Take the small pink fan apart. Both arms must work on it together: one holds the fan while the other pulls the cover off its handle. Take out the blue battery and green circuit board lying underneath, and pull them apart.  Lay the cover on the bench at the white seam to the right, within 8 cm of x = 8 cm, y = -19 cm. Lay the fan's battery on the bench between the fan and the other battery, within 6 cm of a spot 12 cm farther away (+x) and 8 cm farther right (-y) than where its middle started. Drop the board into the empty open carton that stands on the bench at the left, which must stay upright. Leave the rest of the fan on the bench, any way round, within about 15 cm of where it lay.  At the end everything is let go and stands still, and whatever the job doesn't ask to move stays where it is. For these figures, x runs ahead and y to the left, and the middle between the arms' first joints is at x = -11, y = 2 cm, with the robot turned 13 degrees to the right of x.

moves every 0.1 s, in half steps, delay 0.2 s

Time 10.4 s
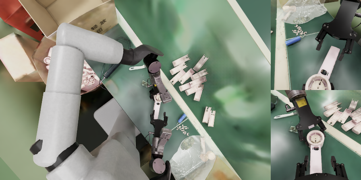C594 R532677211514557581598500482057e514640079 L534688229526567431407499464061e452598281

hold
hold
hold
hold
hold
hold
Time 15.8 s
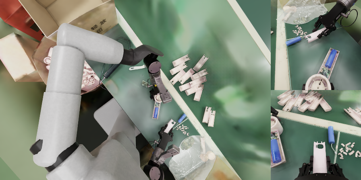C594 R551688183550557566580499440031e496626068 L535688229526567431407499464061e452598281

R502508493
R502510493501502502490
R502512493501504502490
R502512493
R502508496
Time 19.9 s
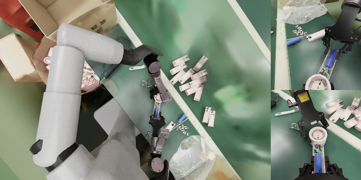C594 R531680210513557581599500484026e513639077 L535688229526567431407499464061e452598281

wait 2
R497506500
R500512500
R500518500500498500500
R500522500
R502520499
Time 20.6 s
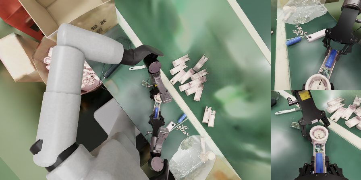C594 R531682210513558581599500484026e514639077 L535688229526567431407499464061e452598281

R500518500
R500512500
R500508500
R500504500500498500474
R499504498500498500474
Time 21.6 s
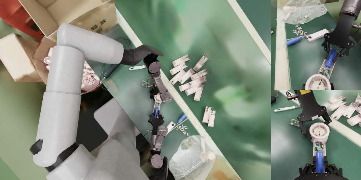C594 R531686210512557581599500485018e514639077 L535688229526567431407499464061e452598281

R500484497
R500474497
R502458499506500498490
R500450497509500498490
R500458497507500499490
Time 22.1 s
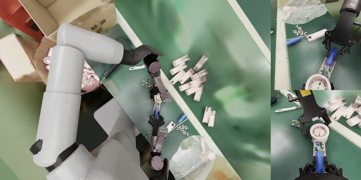C594 R531682209512557581599500486018e514638076 L535688229526567431407499464061e452598281

R502468499507502499490
R502482499
R500490500
R503494500
R504494502
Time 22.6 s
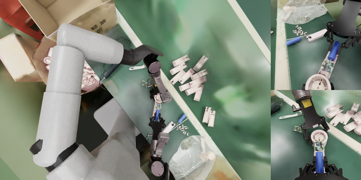C594 R530676208513554583599500485018e514636074 L535688229526567431407499464061e452598281

R503494503
R501494502
R501494502
hold
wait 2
L500500500500500500514
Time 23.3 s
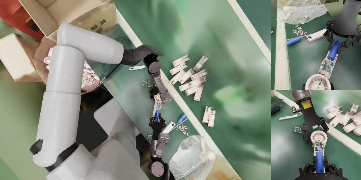C594 R531675208513553584599500485018e514636074 L535688229526567431407499464061e452598281

L500500500500500500511
L500500500500500500510
hold
hold
hold
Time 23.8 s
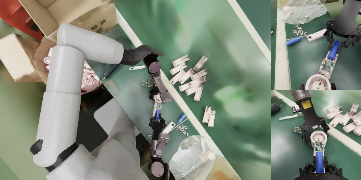C594 R531675208513553584599500485018e514636074 L535688229526567431407499464070e452598281

hold
L500490503
L500482503
L499462506502502499500
L501448507
L503450503503510497492
L500458497507518499492
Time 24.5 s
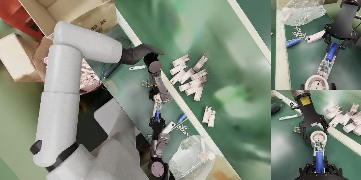C594 R531675208513553584599500485018e514636074 L534682230525568431406499465070e452595281

L503470488510528500488
L505476481512534498492
L505482481513536500489
L503484482513536500492
L503486482512534498493
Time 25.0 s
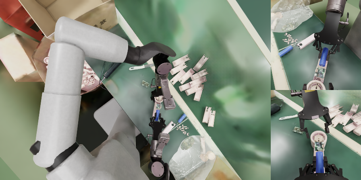C594 R531675208513553584599500485018e514636074 L533675227507573432401500490055e457591281

L502486483511532501500
L501490489508524501500
L504494492506516498500
L500498497503506500500
hold
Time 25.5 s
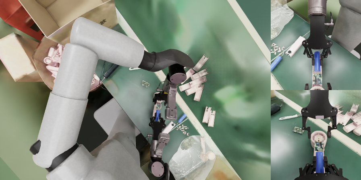C594 R531675208513553584599500485018e514636074 L533672223492579439401500514048e467588279

hold
hold
L500506497500502500495
L498512491500502500495
L496520483
L496528475
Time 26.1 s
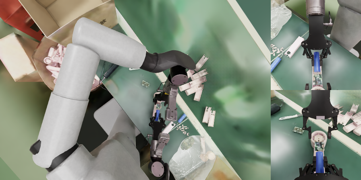C594 R531675208513553584599500485018e514636074 L533672222491579439401500515045e469588279

L496528475e516498495
L494524479e516494495
L496514488
L498508491
L498504494500500500460
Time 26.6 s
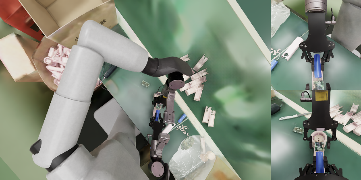C594 R531675208513553584599500485018e514636074 L533678218490579439401500515044e471589278

L497504497500500500460
L499504498500500500470
L499502498500500500475
L499502498500500500475
L499502498500500500475
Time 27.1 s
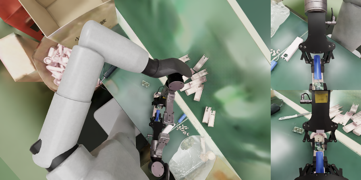C594 R531675208513553584599500485018e514636074 L533679217491579439401500515027e472588278

L498502501
L498502504
R499500498 L502498512
R500500497 L502496519
R499502496 L504492525
R501502494 L504488527e501478502
R502502496 L506486523e503474500
L505488519
L503492510
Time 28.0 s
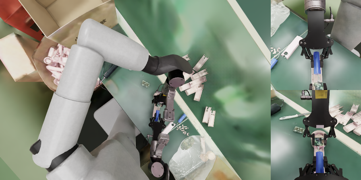C594 R530675208513553584599500485018e514636073 L533677221490579439401499515027e471587278

L503490510
R500502497 L503488513
L504488512
L503492507e504484499
L504494505e506486498
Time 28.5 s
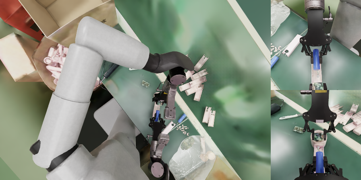C594 R530675208513553584599500485018e514636073 L533676223490579439401499515027e472585278

L504498505
L504498502
L503496500
hold
hold
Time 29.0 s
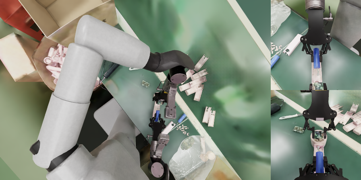C594 R530675207513553584599500485018e514636073 L533675224491579439401500515027e472583278

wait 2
R508502501 L499494511500494500490
R514504502498502501490 L496488521499490498490
R527508502497504500490 L492478545497478500490
R537512504497506500490 L491470559496470498490
R528508503 L492480547499478498490
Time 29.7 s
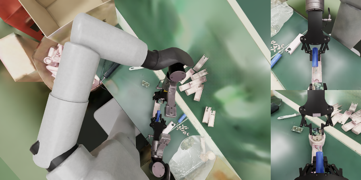C594 R533676207514554583599500483018e515636074 L533672227495578437400500508027e467582279

R527508504498506501490 L491478546497478500490
R534512504497508503490 L490472554496472498490
R534510504497506500490 L490476554499474498490
R532514505497506500490 L490474552497474500490
R532520505496508501490 L491470559496470498490
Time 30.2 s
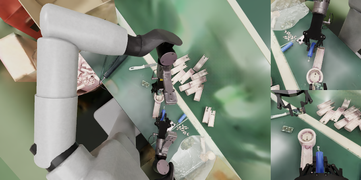C594 R541679208519556581597500478018e515638076 L531666240510576436401502486027e453579282

R527518504496508501490 L490476554496474498490
R525520503497508500490 L490474552496476498490
R525526503497510503490 L489470560497472500490e448488496
R521522504497510503490 L491474553499474498490
R514518504498506501490 L490474552499474498490
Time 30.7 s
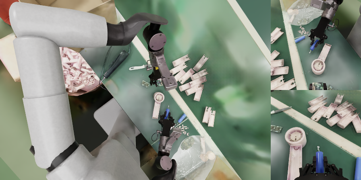C594 R548684208523558578596500472018e514640079 L529659252525574437406502465027e441578282

R511518504497504500490 L488470558496470498490
R510514502 L489476553496474498490
R504512502 L489474553496474498490
R501512502 L490468562496470498490
R500510503 L493472555499476498490
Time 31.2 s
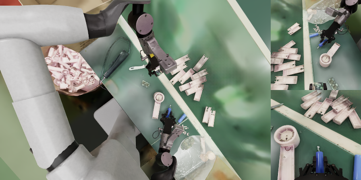C594 R551689208527560576594500467018e513642082 L527652266541571443418501443027e428577280

R498506504 L491472553499476498490
R498504504 L488468561496470498490
R498502504 L490472554496474498490
R498500504 L480474552499474498490
R497500503 L468472556499472498490
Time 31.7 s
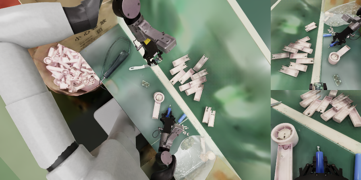C594 R551691208527560575594500467018e513642082 L524644280553569452433500426027e419578277

R497500503 L469474551499474498490
R497500503500500500514 L461476544500476500490
R498500501500500500507 L452476546501474502490
R500500500500500500505 L448474547501474502490
R502500499500500500510 L449474546502474499490
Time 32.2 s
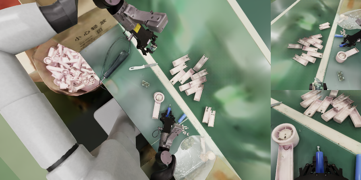C594 R551690209527560576594500467025e513642082 L515638292563569465452499412027e408580272

R502500499500500500510 L448474547502474499490
R502498499500500500507 L445474547501474502490
R500492497 L448472547501474502490
R497486497 L448474547502472499490
R496486495 L447476545500472500490
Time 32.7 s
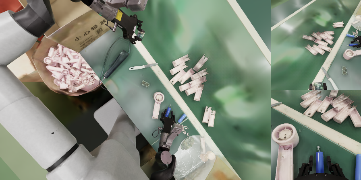C594 R551690209527560576594500467034e513642082 L503633302567571478471499404027e398585265

R499480493503502500500 L445476547501474502490e472502471
R501472492 L445474547501474502490e476496473
R502468493503504497500 L441480548500472503490
R505466493506508498500 L441482548501472502490
R507466492510508497500 L442480549501474502490
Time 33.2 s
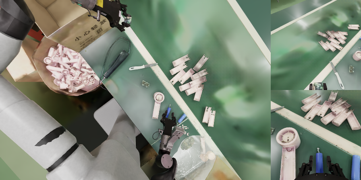C594 R551684208528558577594500466034e512641080 L489626314570571496496499400027e391588257

R508464494512510496500 L442478549501474502490
R507476492507508497500 L439480546500476503490
R502482496504506499500 L434486543500476503490e486488483
R505486496504504499500 L433490541498478504490e486482483
R503490497 L453500525498486504490
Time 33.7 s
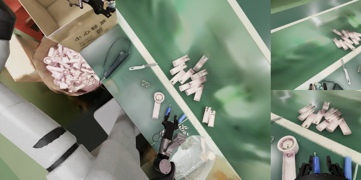C594 R552676206535552578592500460034e509639078 L475621326568572511517500401027e388588253

L455500523499488506490
L441498529498484507490
L429496536498480507490
L452498523498488504490
L452498523498488504490e494480492
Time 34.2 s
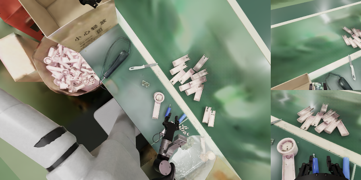C594 R553675206535550579591500459034e508639078 L461620333562576519530499405027e386586251

L438498532499484506490e494474492
L426500536498482507490
L450502524498488504490
L458500521498488504490
L455498521499488506490
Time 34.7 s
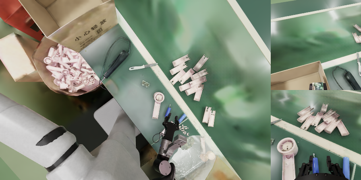C594 R553675206535550579591500459034e508639078 L449619339558578524540499408027e385582250

L458498521498490504490
L465498518498492504490e499478498
L473500514500492503490e499476498
L475502510500494503490
L476502509500494503490
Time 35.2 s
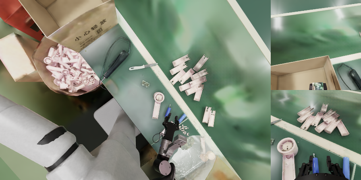C594 R553675206535550579591500459034e508639078 L441618344554580528546499411027e385580250

L479500509
L481500508500496503490
L482500507500496503490
L485500507498496501490e502482499
L487500506e502480499
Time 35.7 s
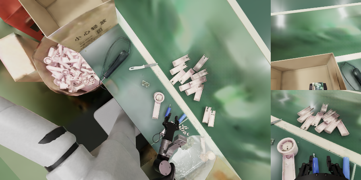C594 R553675206535550579591500459034e508639078 L436618346552581529549500413027e385578250

L487504503
L491502502
L494500502
L494500502
L496500501
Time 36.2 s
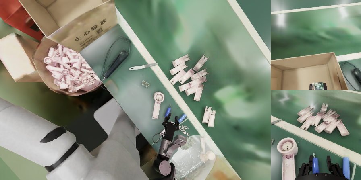C594 R553675206535550579591500459034e508639078 L435618346551581529550499413027e385576250

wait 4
L500500500501498502520
L500500500500500500520
L502500499500500500517
L501500502500500500505
hold
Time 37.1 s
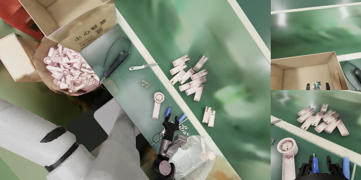C594 R553675206535550579591500459034e508639078 L434618346551581530551500414045e385576250

hold
hold
L496492498
L491484495
L480468491
